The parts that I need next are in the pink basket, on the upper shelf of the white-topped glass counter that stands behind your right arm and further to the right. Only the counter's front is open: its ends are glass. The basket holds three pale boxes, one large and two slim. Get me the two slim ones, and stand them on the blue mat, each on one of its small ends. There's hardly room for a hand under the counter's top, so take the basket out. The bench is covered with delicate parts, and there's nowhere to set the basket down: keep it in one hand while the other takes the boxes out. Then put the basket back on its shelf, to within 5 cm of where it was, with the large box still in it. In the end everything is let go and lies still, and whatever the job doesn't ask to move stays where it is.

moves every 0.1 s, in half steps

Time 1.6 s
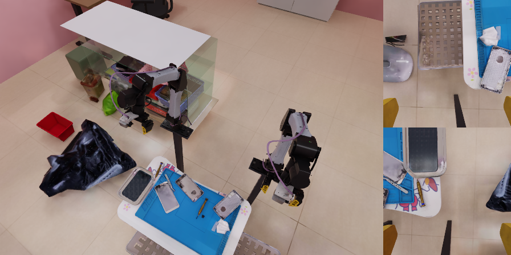C552 R430722416481591462413503550094 L582721328477589461414500550095

R498502508501502502460
R495504515503506501460
R493508536505512504475
R489512555508518504494
R486514576509526506500
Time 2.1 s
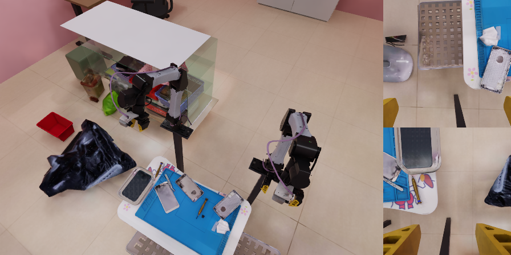C552 R428724421479592466416501554050 L582721328477589461414500550095

R483512588510530508500
R484516592513532508500
R485518594514532507500
R487520593518532505500
R488520594518530505500
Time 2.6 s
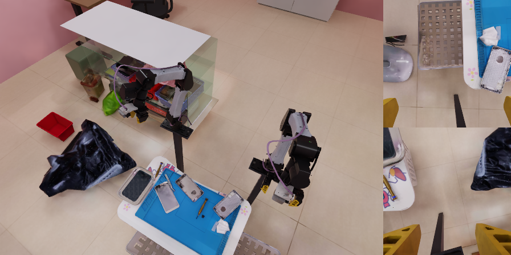C552 R424727438469592478430493571050 L582721328477589461414500550095

R489522596519530504500
R492522596518530502500
R493520595520528501500
R495522594520526501500
R495522594520526501500
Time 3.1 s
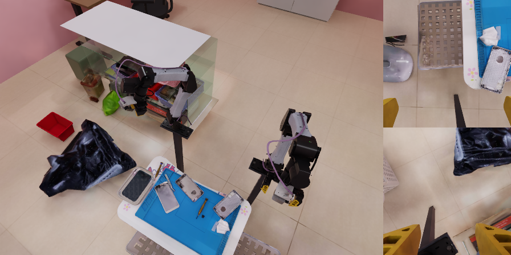C552 R421732457465594495448485584050 L582721328477589461414500550095

R497522593520526501500
R494518593520524501500
R492518589520524501500
R490518590520524501500
R492518589522524500500
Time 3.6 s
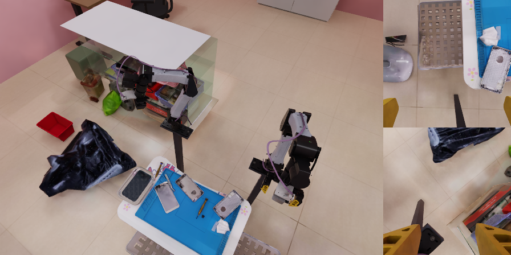C552 R420736474467594510465478591050 L582721328477589461414500550095

R492518589522524500500
R493516591522524500500
R491518592521526498500
R491520592521526496500
R491522592520526494500
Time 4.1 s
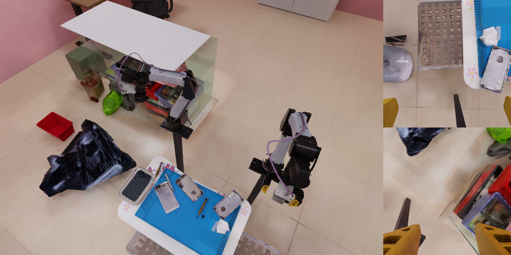C552 R419740493473592528486467593050 L582721328477589461414500550095

R492522594522526493500
R495520594522526493500
R495520594521526491500
R497520593521526491500
R498520595519528490500
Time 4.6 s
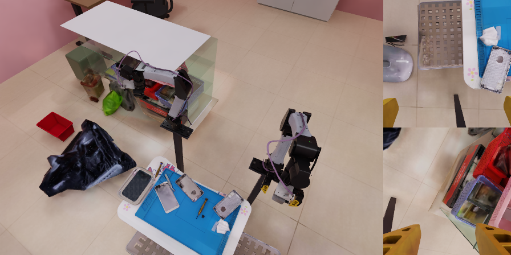C552 R418745511485590541502458591050 L582721328477589461414500550095

R499520594519528490500
R502518594519528490500
R503516596519528490500
R502512597519530490500
R503508599521530488500
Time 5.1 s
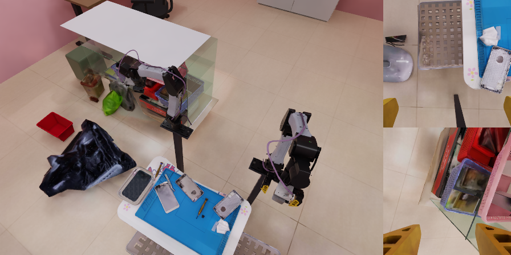C552 R419752528502587549515451586050 L582721328477589461414500550095

R501504600522530490500
R504500600522532490500
R505500595519534490500
R506496570517526493500
R508496559514522493500
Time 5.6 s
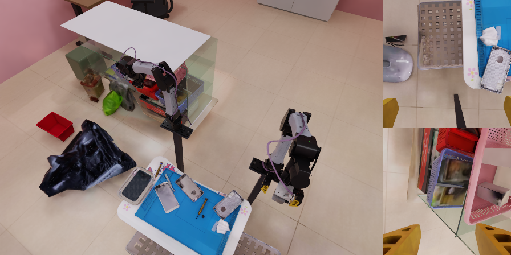C552 R419756544517582554524443579050 L582721328477589461414500550095

R511494553513520494500
R507494555512520492500
R510498548512518492500
R511498538509516492500
R511496531508514495500
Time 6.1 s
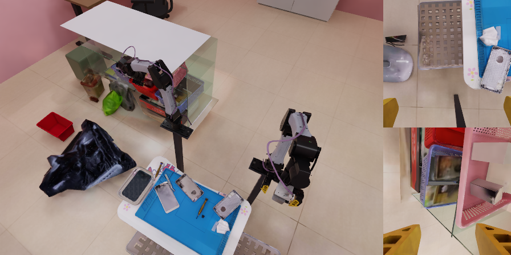C552 R420757552525579556530439573050 L582721328477589461414500550095

R510494529508512495500
R510494527507512493500
R510494527507512493500
R510494522506510494500
R513496516504508492500
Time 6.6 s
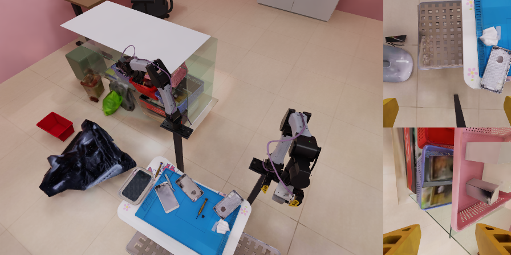C552 R420758556528578556532437571050 L582721328477589461414500550095

R512494514504508492500
R510494512503506493500
R511494509504506495500
R512494507504506495500
R512494507504506495500
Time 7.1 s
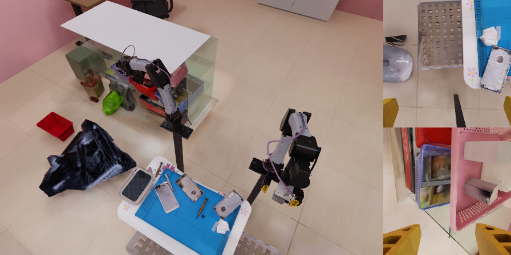C552 R420758557529577556533436570050 L582721328477589461414500550095

R512494507504504495500
R511494505501504494500
R511494505501504494500
R511494505501504494500
R511494505502504496500
R511494505502504496500
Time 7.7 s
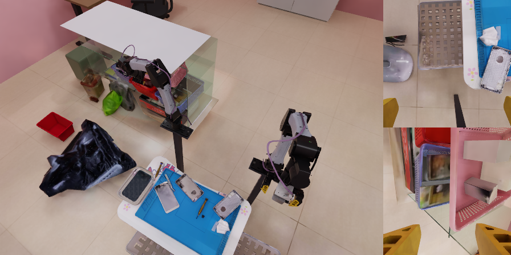C552 R420758557530577556533436570050 L582721328477589461414500550095

R509496506502504496500
R508496504502504496500
R508496504502504496500
R508496504
R508496504
R508496504
R505496504
R504498502
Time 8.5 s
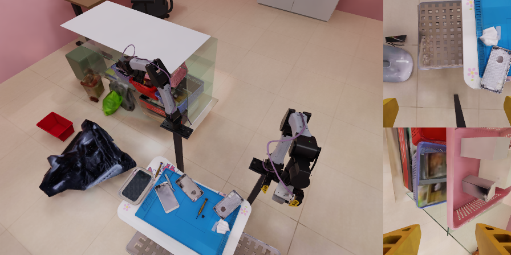C552 R421757558532576556533435569050 L582721328477589461414500550095

hold
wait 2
R503506508
R505514516
R509530535
R511544550
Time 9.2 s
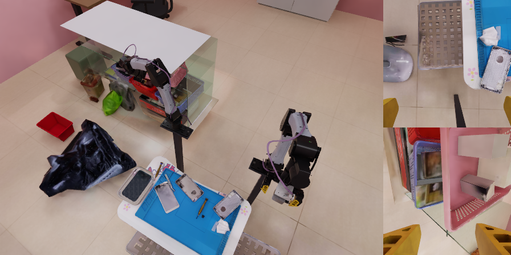C552 R423759561533576556535435567050 L582721328477589461414500550095

R512558559499498498500
R512568562
R509570561
R510572558498494501500
R501550538499494503500
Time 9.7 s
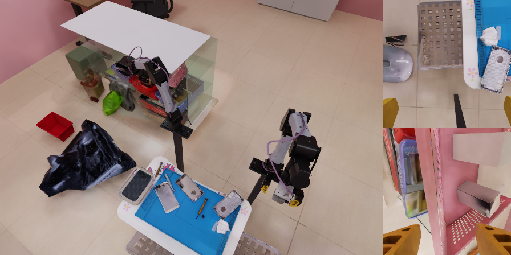C552 R429770573537575555536434566050 L582721328477589461414500550095

R499548532498492504500
R498546526499490506500
R500550526498490504500
R504552524495492503500
R499544520495492503500
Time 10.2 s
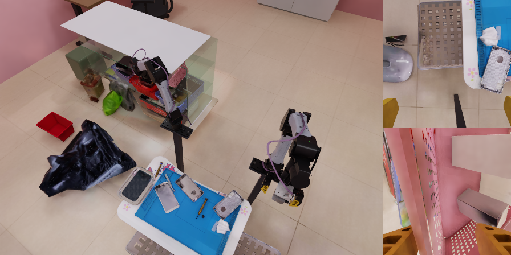C552 R431777579537574556536433566050 L582721328477589461414500550095

R495538515496492505500
R495532511498492504500
R494528506498492504500
R495530503495492503500
R496530505495492503500
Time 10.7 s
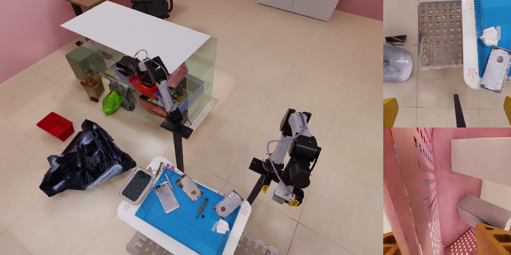C552 R432779582536574557536433565050 L582721328477589461414500550095

R496532505495494503500
R497530502495494503500
R494526499495494503500
R493522497495492503500
R492520496495492503460
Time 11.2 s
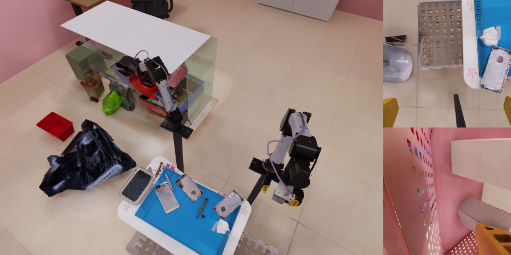C552 R432781583536574557536433565040 L582721328477589461414500550095

R494522494494494502460
R494520494494494502469
R495512496498494501489
R496506498
R497504499
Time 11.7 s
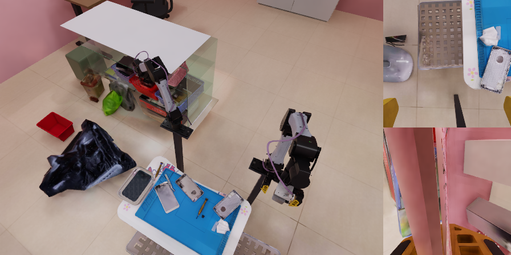C552 R432783583535576555535435567002 L582721328477589461414500550095

R497504499
R497504499
R497504499
R497504499
R496504501
R497504499
R496504501
R496504501
R497504499
R496496501
R496490501504498499498
R493470504510500501498
R493450507516502499498
R492428505521502498498
R492406505528502498498
R484394479531494499498
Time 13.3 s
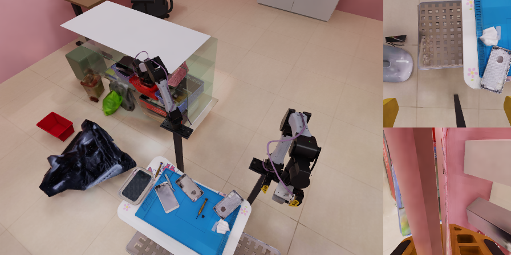C552 R432783581535576555535435568002 L583721328477589461414500550095

R475384459533484500498
R474384464534484501498
R467386472537480505498
R464396471538476506498
R463408458533470507498
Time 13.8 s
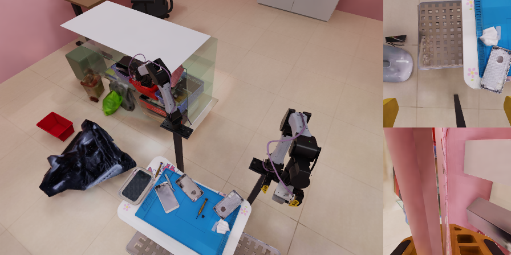C552 R428777567527575560523434572002 L583721328477589461414500550095

R454410451532466508498
R439408459532466512498
R433406463534464516498
R428408464533464517498
R430412462531464518498
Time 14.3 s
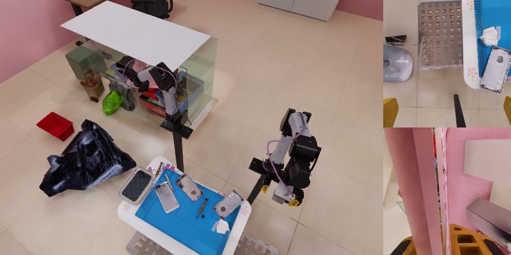C552 R420773551511576565504435576002 L583721328477589461414500550095

R429412461531466518498
R428414459530466521498
R428414456529466522498
R428414456527466523498
R429414454526466526498
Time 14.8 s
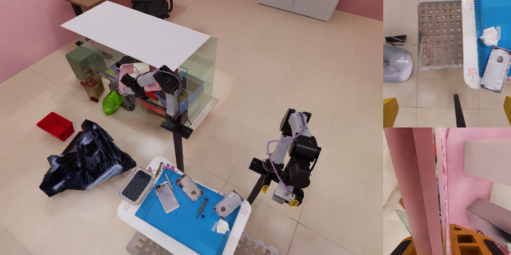C552 R410770536493575565485435574002 L583721328477589461414500550095

R429414451526466526498
R432416447525466527498
R430414445523466528498
R434414443521464529498
R435414442520464527498
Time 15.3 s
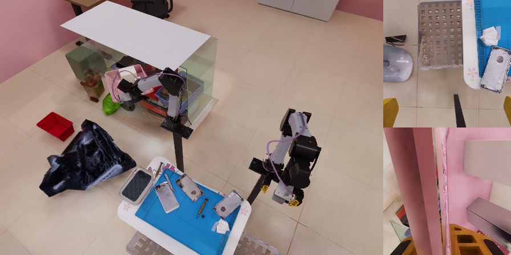C552 R402767521476575562468434568002 L583721328477589461414500550095

R439416437519462528498
R443416435519462528498
R447418430516462528498
R448416429514460529498
R450414428513458530498
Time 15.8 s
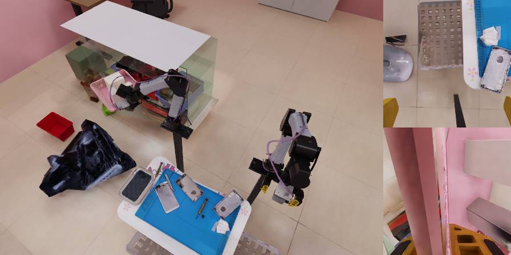C552 R397764504459575553451433557002 L583721328477589461414500550095

R453414425511458531498
R457414423511456531498
R458412418510456534498
R461412415508454533498
R463412414506454534498
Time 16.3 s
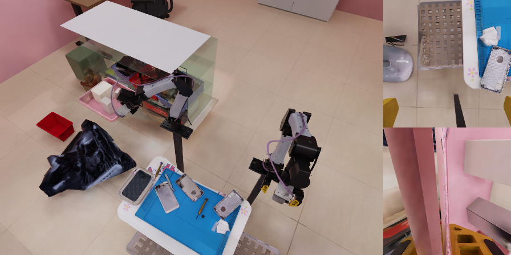C552 R395761489447575540438433542002 L583721328477589461414500550095

R466410415504454536498
R469410413503452537498
R471408409501452538498
R474408407500450536498
R477408403498450537498
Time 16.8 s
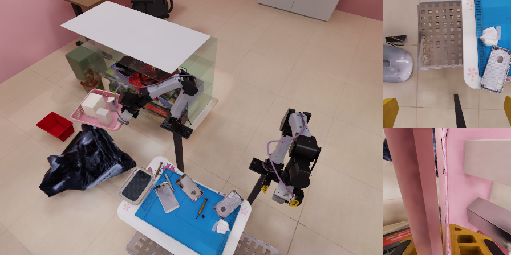C552 R396757472437575522428433521002 L583721328477589461414500550095

R478406402495450537498
R482404399494450538498
R483400398492450539498
R485394397490450540498
R487390396487450542498
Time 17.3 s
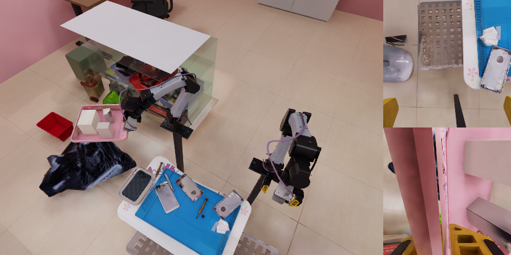C552 R402757453436577501423436495002 L583721328477589461414500550095

R490384394484450542498
R493378392481450544498
R483378416481464544498
R484374414476464544498
R489372411475462543498
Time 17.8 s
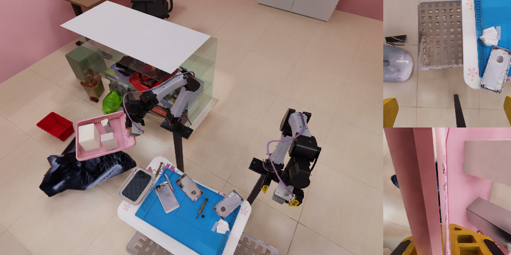C552 R407755441439578485426437476002 L583721328477589461414500550095

R484374424475468543498
R495372412473462542498
R502372405473458542498
R495376420471466540498
R502374412469462540498
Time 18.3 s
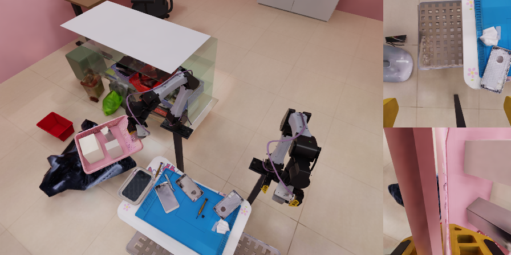C552 R413753431444578472432437461002 L583721328477589461414500550095

R511372407468460538498
R502374420468468538498
R512372413466462539498
R519374409464458536498
R510376421465466538498
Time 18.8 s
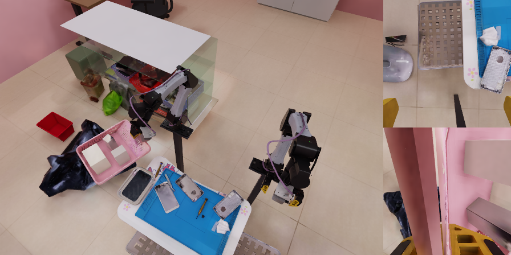C552 R421751422450578462441438449002 L583721328477589461414500550095

R520376415463460534498
R529376409462456533498
R519378420462466533498
R530378415459460532498
R540382411458456530498
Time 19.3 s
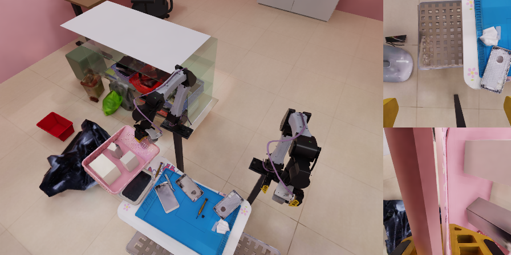C552 R429750415458578454452438438002 L583721328477589461414500550095

R552384408458450527498
R539386417457458526498
R544388418458456523498
R550392417458454520498
R563396411460448519498
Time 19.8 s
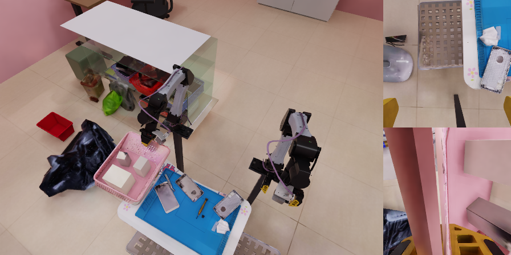C552 R440750409470579446467438428002 L583721328477589461414500550095

R574402406459444515498
R579408402460442512498
R582412406462442511498
R584414409462442508498
R560406420459456508498
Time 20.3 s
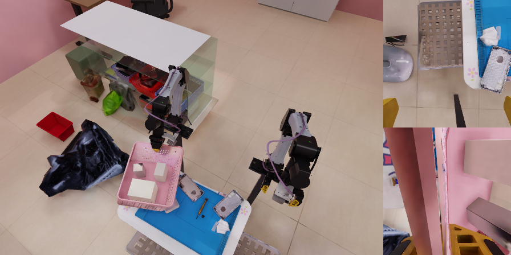C552 R455752401489581443489442419002 L583721328477589461414500550095

R558406424458458506498
R554406426456462505498
R559408425457462504498
R549408429456466503498
R546406431455470501498
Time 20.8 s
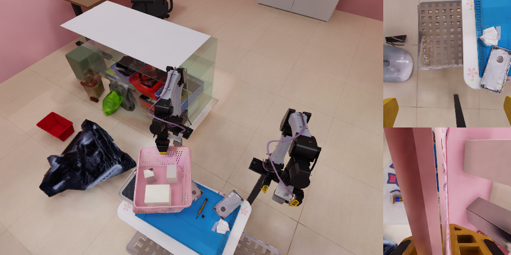C552 R464753398499583444501444417002 L583721328477589461414500550095

R541404435455472501498
R542404436455472501498
R542404436455472501498
R540406438457474500498
R540408438456474498498
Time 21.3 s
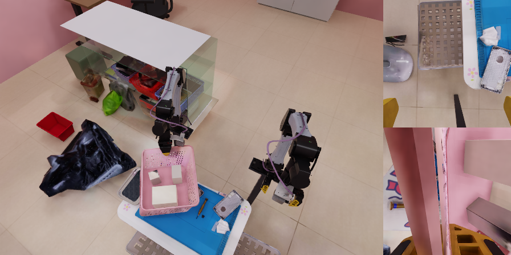C552 R467753397503583444508444417002 L583721328477589461414500550095

R540408438457476497498
R541408439457476497498
R535406441456478495498
R529406442455480496498
R526406445455482496498
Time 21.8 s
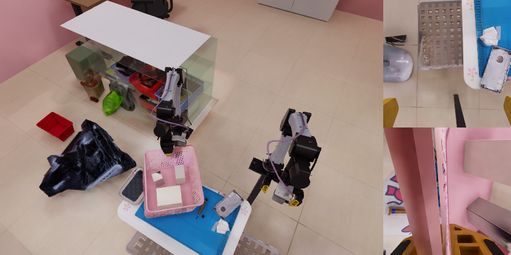C552 R470753396505583445511445417002 L583721328477589461414500550095

R523406444455484496498
R523406444455484496498
R523406444455484496498
R523406444455484496498
R523406444455484496498
R524406446455484496498
R522410447457486497498
R519422452460488498498
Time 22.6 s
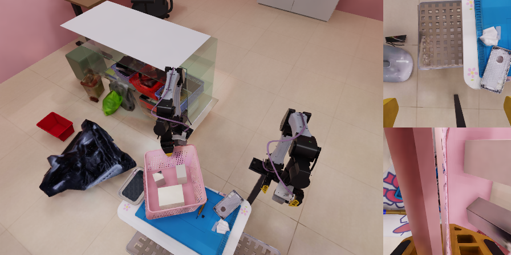C552 R471750394508581441513441420002 L583721328477589461414500550095

R516434458465490497498
R512440463467492498498
R512442463467492498498
R512442463468492499498
R512442463468492499498
R510442465468492499498
R510442465468492499498
R510442465468492499498
R512442463467494498498
R510442465467494498498
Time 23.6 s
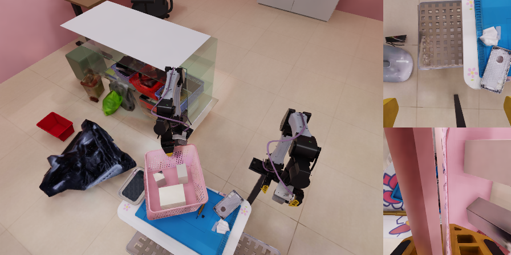C552 R472748394509579440514439422002 L583721328477589461414500550095

R510444465470494498498
R509450466473494499498
R507454467476494499498
R507454467476496499498
R507454467476496499498
R507456467476496499498
R505456468476496499498
R505456468476496499498
R505456468476496499498
R505456468476496499498
R505456468476496499498
R506458470476496499498
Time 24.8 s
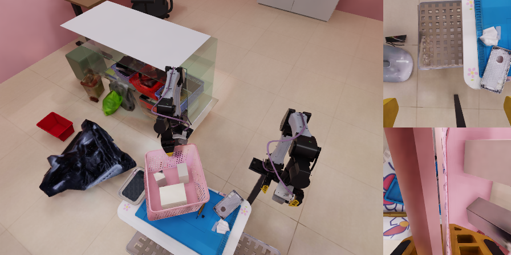C552 R472746393510577437514436425002 L583721328477589461414500550095

R504462473478496500498
R503470479483498499498
R501478483488498500498
R500484486491500501498
R500486488491500501498
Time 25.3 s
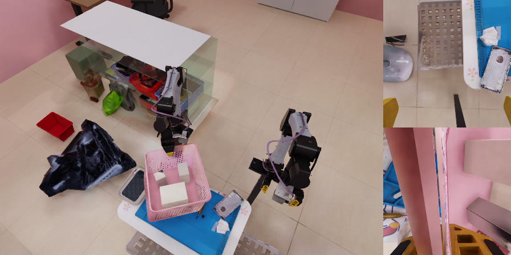C552 R473743391511573433515432428002 L583721328477589461414500550095

R500488488491500501498
R500488488491500501498
R500488488491500501498
R505488489494498502498 L497500502500504500479
R512488490494494502498 L494500506500508500479
R529490493494488502498 L487500513501522502489
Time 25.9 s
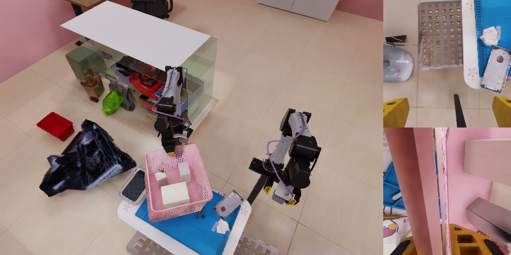C552 R474743391512573433516432429002 L582721328477589461414500551075

R543494496497482502498 L478502522499532503500
R558500498498476501498 L469504533501546504500
R565504500498472501498 L463506541502552506500
R568512501501470502498 L457508547502558506500
R566522502503470501498 L453510552502560506500
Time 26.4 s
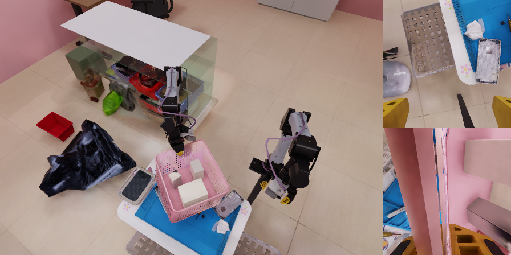C552 R487743392523573436528432433002 L578722333467589468429499571074

R563534501506470501498 L446512557503562505500
R560548501506470501498 L444512561503564508500
R556564501508470502498 L445514562503562508500
R553576504509470503498 L446516564503562508500
R547586505511472502498 L445514565503562508500
